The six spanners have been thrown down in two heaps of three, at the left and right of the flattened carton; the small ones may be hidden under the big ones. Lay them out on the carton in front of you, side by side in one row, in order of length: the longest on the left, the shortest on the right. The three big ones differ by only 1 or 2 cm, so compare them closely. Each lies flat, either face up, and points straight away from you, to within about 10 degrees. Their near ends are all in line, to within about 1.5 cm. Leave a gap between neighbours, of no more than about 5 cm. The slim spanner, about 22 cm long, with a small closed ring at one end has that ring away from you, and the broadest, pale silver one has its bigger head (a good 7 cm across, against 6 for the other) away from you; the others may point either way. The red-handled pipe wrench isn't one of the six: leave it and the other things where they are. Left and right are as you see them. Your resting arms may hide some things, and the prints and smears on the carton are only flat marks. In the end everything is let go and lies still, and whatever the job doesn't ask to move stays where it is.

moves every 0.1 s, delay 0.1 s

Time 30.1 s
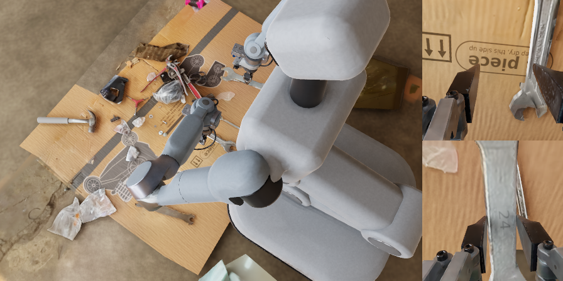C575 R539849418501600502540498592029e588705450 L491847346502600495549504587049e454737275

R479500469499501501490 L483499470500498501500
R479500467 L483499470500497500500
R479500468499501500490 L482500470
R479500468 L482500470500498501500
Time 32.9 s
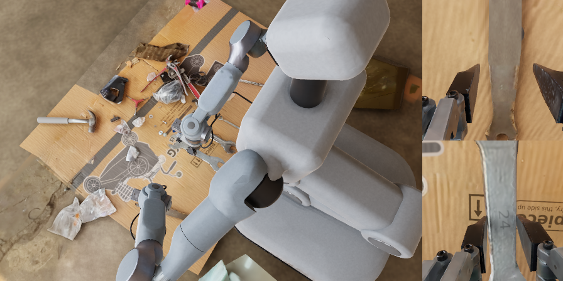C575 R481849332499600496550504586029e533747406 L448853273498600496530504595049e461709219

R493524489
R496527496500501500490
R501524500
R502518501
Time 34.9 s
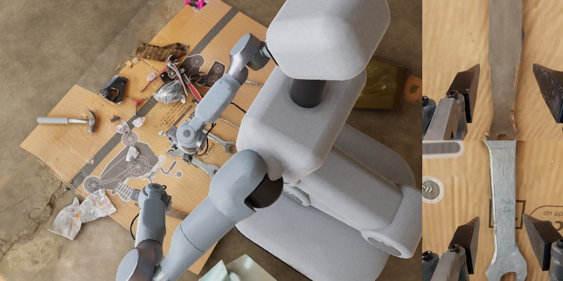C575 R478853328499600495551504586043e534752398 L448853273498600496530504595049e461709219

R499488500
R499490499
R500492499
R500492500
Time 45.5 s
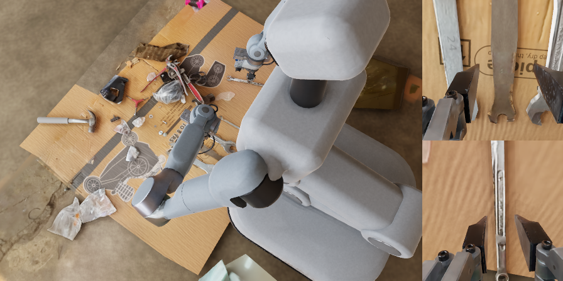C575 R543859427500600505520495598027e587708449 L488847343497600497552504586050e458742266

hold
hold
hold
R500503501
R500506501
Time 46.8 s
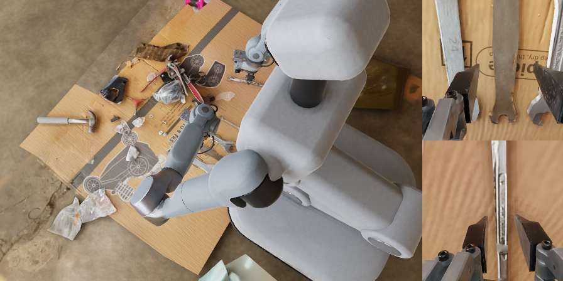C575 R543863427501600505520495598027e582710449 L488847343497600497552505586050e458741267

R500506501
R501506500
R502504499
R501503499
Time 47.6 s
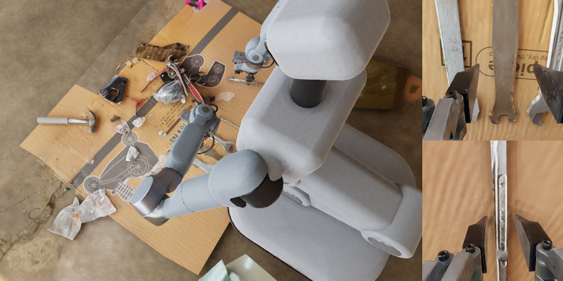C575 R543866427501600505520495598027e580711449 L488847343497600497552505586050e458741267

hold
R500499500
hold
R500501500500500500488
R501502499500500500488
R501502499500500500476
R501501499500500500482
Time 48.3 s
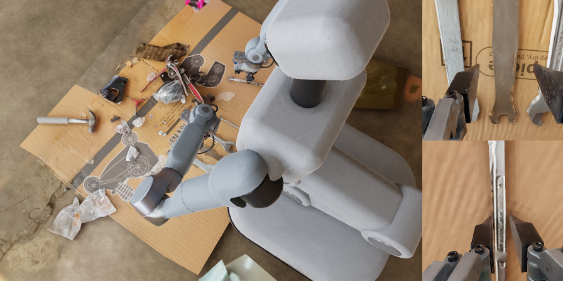C575 R543866428501600505520495598015e580711449 L488847343497600497552505586050e458741267

R501501499500500500489
R501501499500500500489
R501494499500500500489
R501488499
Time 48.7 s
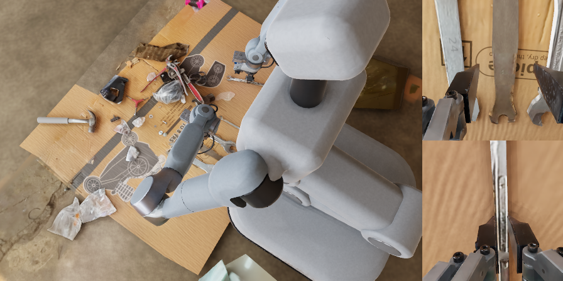C575 R543866428501600505520494598012e581711449 L488847343497600497552505586050e458741267

R500476499
R499467498
R497466498
R497468497
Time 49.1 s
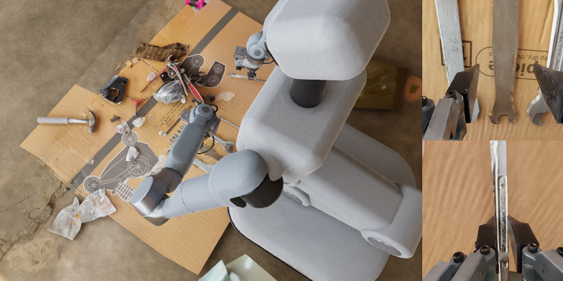C575 R544856428501600506520494598012e585705450 L488847343497600497552505586050e458741267

R497481497
R497493497
R498498498
hold
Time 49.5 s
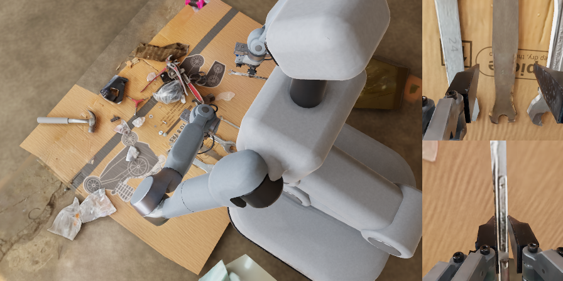C575 R543850428501600505520494598012e589701451 L488847343497600497552505586050e458741267

hold
hold
hold
hold
R500500499500499500490 L499500498500500500475
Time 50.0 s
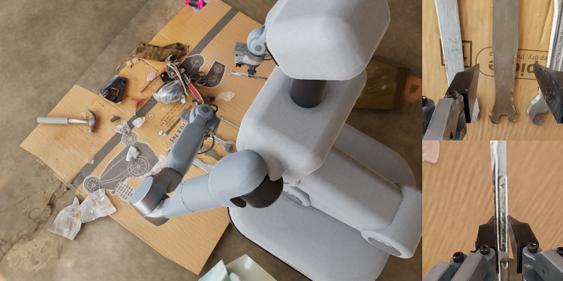C575 R543850427501600505520495598012e589701451 L488847343497600497552505586050e458741266

R499500497500498500490 L498500497500500500475
R495499489499493500490 L494500489500500500483
R490498481499488499490 L490500482
R485498472499484500490e475503502 L486501473500499500500
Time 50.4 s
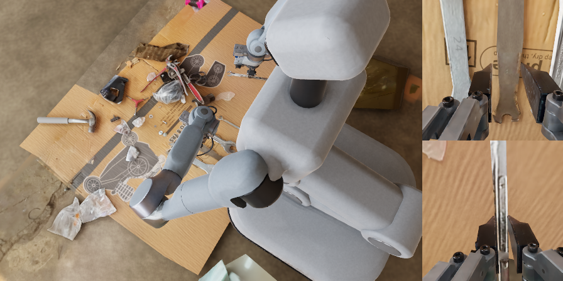C575 R542849425501600505514495599012e587701451 L486846340497600497551504586026e457740264

R482498469499482500490 L485500470500498500500
R484498467499481499490 L484500467
R483498468500480500490 L485500467500499500500
R483499467500480500490 L485500466500498500500
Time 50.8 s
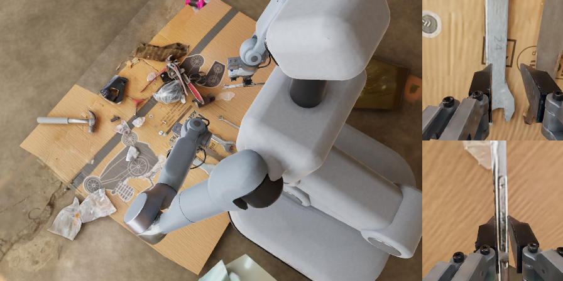C575 R535848413500600505488495599012e576703451 L480846328497600497549504587025e456734252

R483500466499480500490e454502496 L485501466
R482500467499480500490e449499494 L485501467500498499500
R483500470500480499490 L485500467
R484500469500480499490 L485500467500498500500
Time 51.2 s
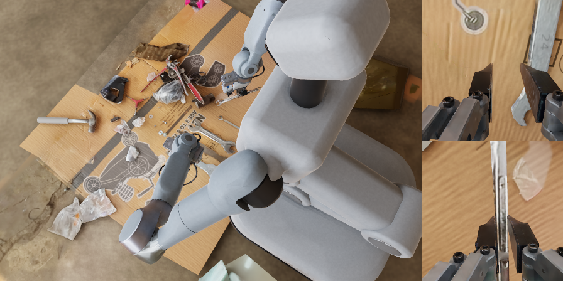C575 R527848399499600504460496592012e559705449 L473847315497600497547504588025e456727241

R483500468500480500490 L485500466
R483500468500481500490e448497482 L485501466499498500500
R484500467499481500490e444494477 L485501466
R482500471500480500490 L484500466500499500500e510485475
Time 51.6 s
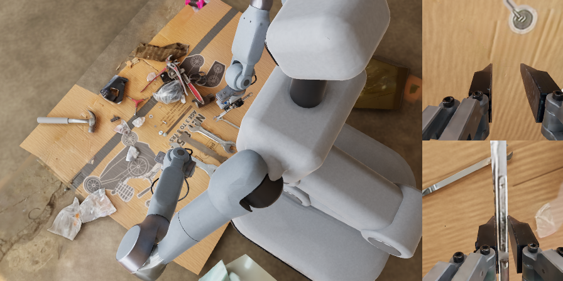C575 R521848385499600503436497577012e541706442 L466846302497600497545504589025e457720231

R483501473501480500490 L484500465499498499500e511485475
R482501472500480500490e453494469 L484501466
R483501472500480500490e451490465 L482501468500498500500
R485501482501480501490 L482502465500497501500
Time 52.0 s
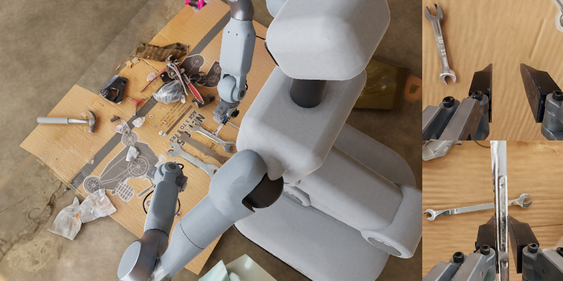C575 R514848372498600502417498555012e523704431 L460846289498600497543503590025e460713222

R489501487501481500490 L482503465
R495501495501481500490e474487476 L485505468499498500500
R496501500501480501490e478486479 L487506472
R500501504501480500490 L492505481
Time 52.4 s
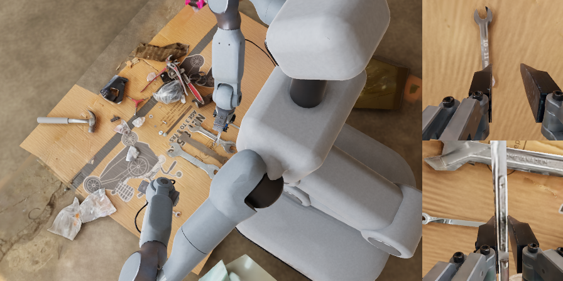C575 R510848367497600501404497529012e510700420 L454848277497600498540503591025e463707217

R500501502500481500490 L496505487
R499500503501481500490 L499503494
R500500503501481500490e494496493 L500502496
R499500502501481500490e499499498 L500501497
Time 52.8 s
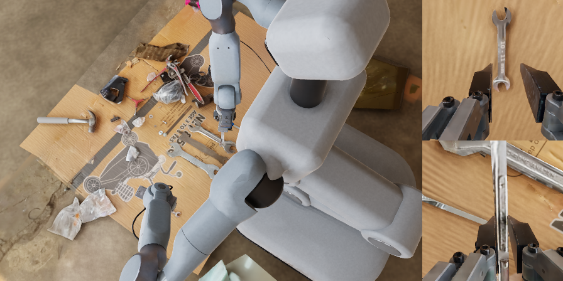C575 R510848367496600501400496501012e504696414 L452849274497600497540504592025e463706216

R501501501500482500490 L500501497
R500501499500481500490 L501501498
R501500502501481500490e497498496 L501501498
R500500502501481500490e501500502
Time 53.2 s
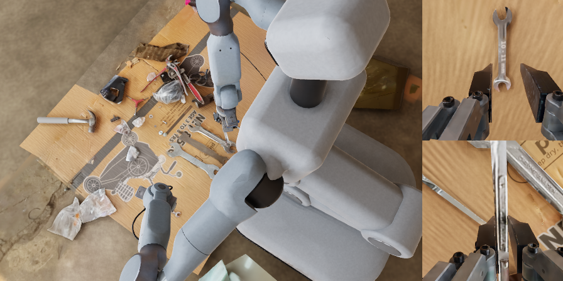C575 R510848367496600500404496472012e502694411 L452849273497600497540504592025e463706216

R501500500500482500490
R501500498500481500490
R501500501501480500490e502501502
R502501501501481500490e503502504
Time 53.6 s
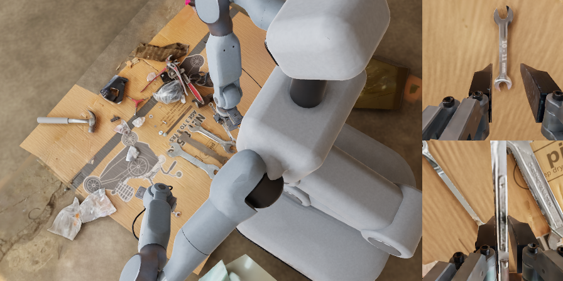C575 R510848367495600500416496446012e501694410 L452849273498600497540504592025e463706216

R502501499500482500490
R502501498500481500490
R501501501501481500490e502502503
R502508500500484500490e504510504
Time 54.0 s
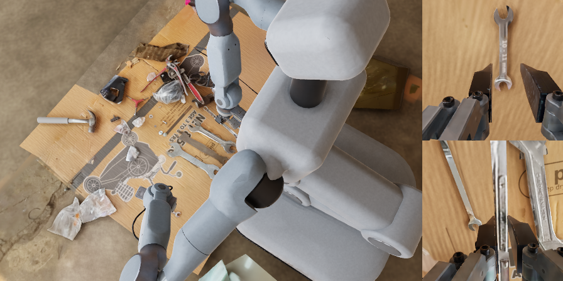C575 R510848367495600499434496425012e502694410 L452849273498600497540504592025e463706216

R502515498500488500490
R500524501501493500490
R499529502501496500490e511530506
R500527502e517531512
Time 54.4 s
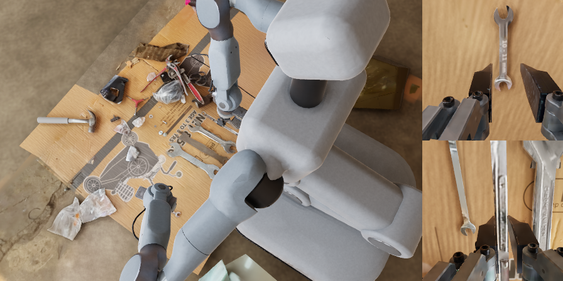C575 R510855367495600498447496415012e503700410 L452849273498600497540504592025e463706216

R500523500
R499516498
R498511500e514516511
R499507500e518515516
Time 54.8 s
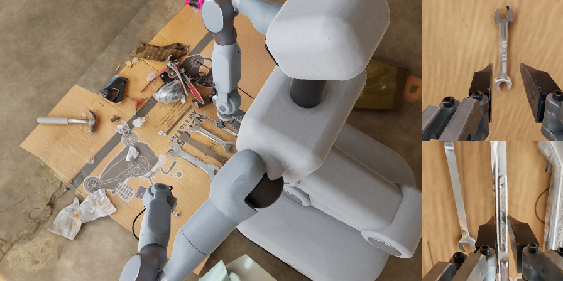C575 R511863367495600499448496415012e507709413 L452849273498600497540504592025e463706216

R500506499
R499503497
R498502499e514509511
R498501500500500500516e518511515
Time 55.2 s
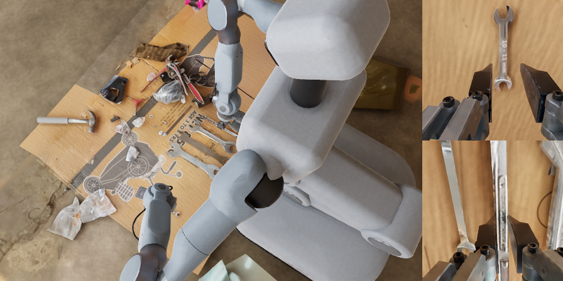C575 R511864367495600499448496415012e512713416 L452849273498600497540504592025e463706216

R500501499499501500516
R499501498499500500513
hold
R499497502e516507513
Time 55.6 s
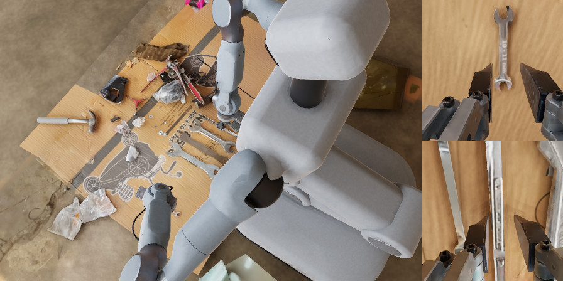C575 R511865367495600498447496415026e516715420 L452849273498600497540504592025e463706216

R500492501e519505516
R501482497
R500476495
R499477498
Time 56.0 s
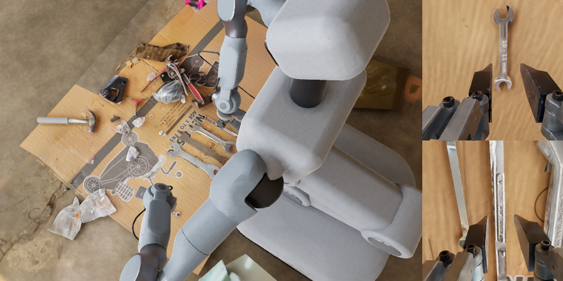C575 R511860367495600498448496415026e520715424 L452849273498600497540504592025e463706216

R500487499e512499511
R500490499e514502512
R501489498
R500488496
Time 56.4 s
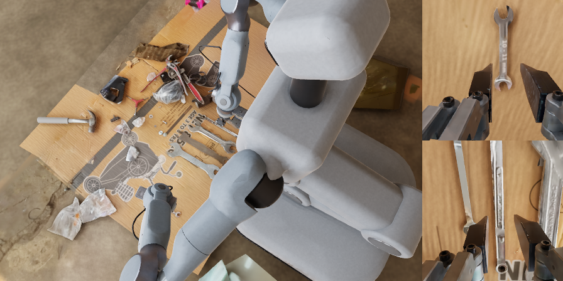C575 R510855368495600499447496415026e522712428 L452849273498600497540504592025e463706216

R499490499
R500491499
R500491500e509501507
R499493499e510502508
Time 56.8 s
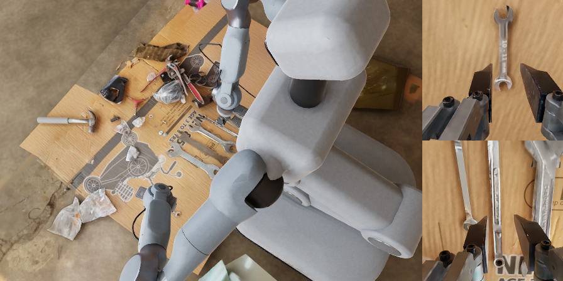C575 R510851367495600498448496415026e523710429 L452849273498600497540504592025e463706216

R500494498
R500494498
R500496500
R499498500
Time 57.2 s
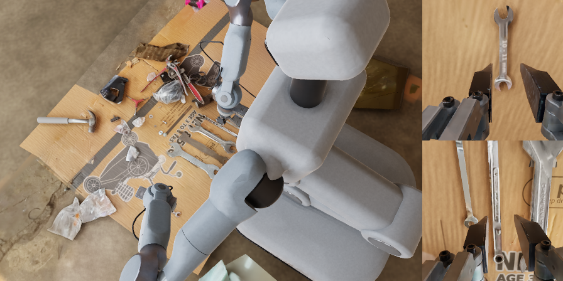C575 R511849367495600498447496415026e525710431 L452849273498600497540504592025e463706216

hold
hold
hold
hold
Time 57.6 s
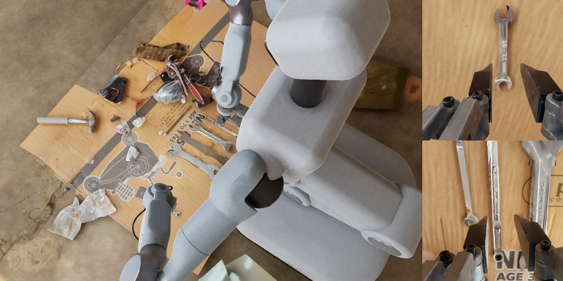C575 R510848367495600498447496415026e525709431 L452849273498600497540504592025e463706216

hold
L500503499
L500506499
L500505499500499499500
L500505499
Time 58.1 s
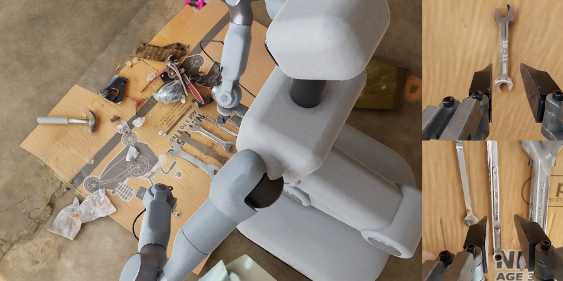C575 R510848367495600498448496415026e525710432 L452851273498600497540504592025e463707216

L499506499
L500506500
L500506499
L500507499
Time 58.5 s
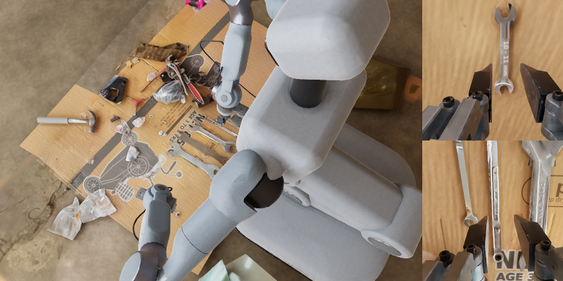C575 R510848367495600498448496415026e525710432 L453853273499600497540503592025e463708217

L499506499
L499506499
L499507499
L500506499
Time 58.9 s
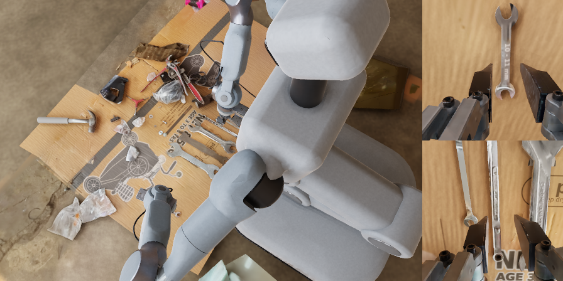C575 R510848367495600498448496415026e525710432 L452855272499600497540503592025e463710218

L500505500
L500506500
L500506500
L499506499
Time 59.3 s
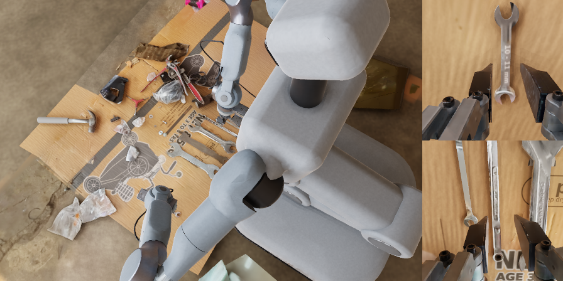C575 R510848367495600498448496415026e525710432 L453858272499600497540503592025e462712219

L499507500
L499506500
L500504500
L499502500
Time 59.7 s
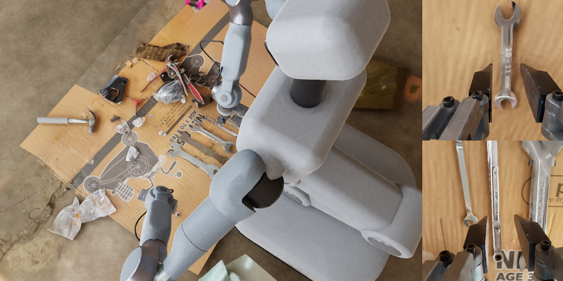C575 R510848367495600498448496415026e525710432 L453860272499600497539504592025e462713220

L500502500
L499503500
L500503500
L499503500
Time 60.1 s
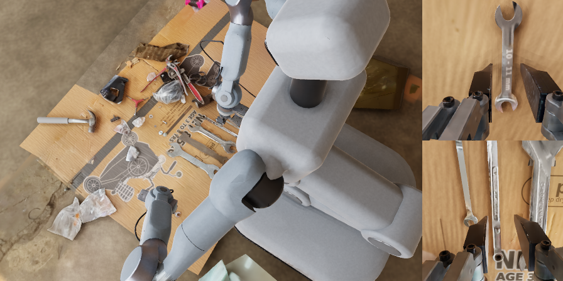C575 R510848367495600498448496415026e525710432 L453861272499600497539504592025e462714220

L500503500
L500500500
hold
L500499500
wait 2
L500500500500500500487
L500501499500500500488
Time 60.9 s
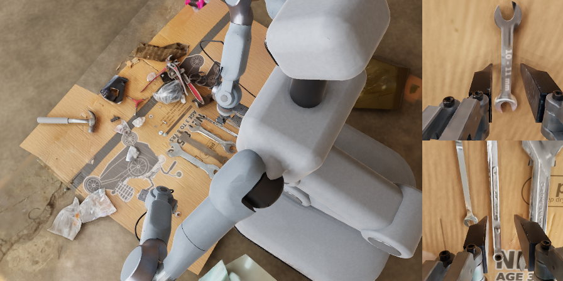C575 R510848367495600498448496415026e525710432 L453861272499600497539503592023e462714220

L500501500500500500479
L499501500500500500485
L499501500500500500491
L499501500500500500491
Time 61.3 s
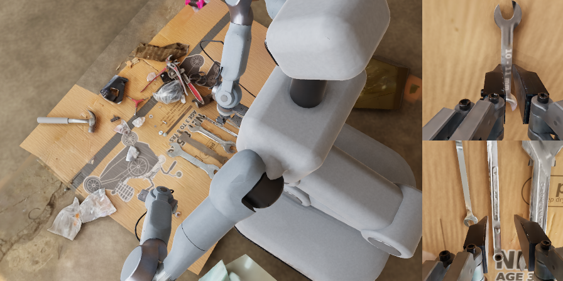C575 R510848367495600498448496415026e525710432 L453861272499600497540503592010e462713220

L499495500500500500491
L499490500
L499479501
L499472503
L498471505
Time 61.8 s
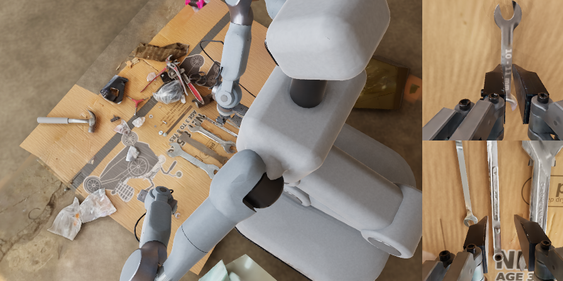C575 R510848367495600498448496415026e525710432 L453856271499600496539504592010e463710218

L499473505
L499484505
L499494504
L499498503
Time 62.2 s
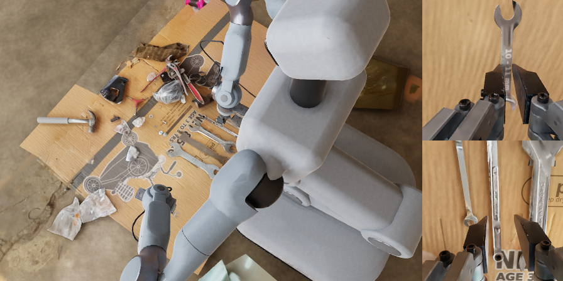C575 R510848367495600498448496415026e525710432 L453848271499600496540504592010e464705215

L499499502
L498499502
L498499502
hold
hold
